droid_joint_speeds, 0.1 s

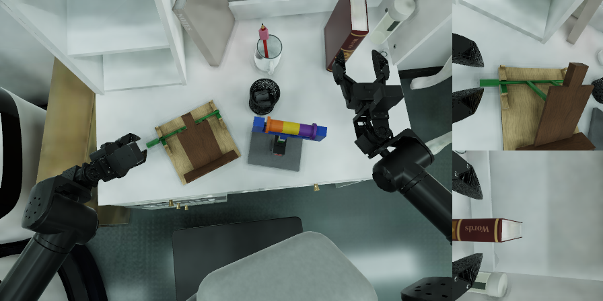R joints -12 -55 37 -100 -53 -12 -33, 600 -353 209, 99 -9 -12, -9 -100 0, 80. L joints 7 59 -10 -127 -1 42 -42, 426 262 102, 45 -36 -81, -88 -34 -34, 30. Camera 201 41 1003, 20 -2 -98, -10 -99 0

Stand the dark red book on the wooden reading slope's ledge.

[-0.01, 0.05, -0.01, 0.07, 0.04, -0.04, -0.02, 0.13, 0.00, 0.00, 0.00, 0.00, 0.00, 0.00, 0.00, 0.68]
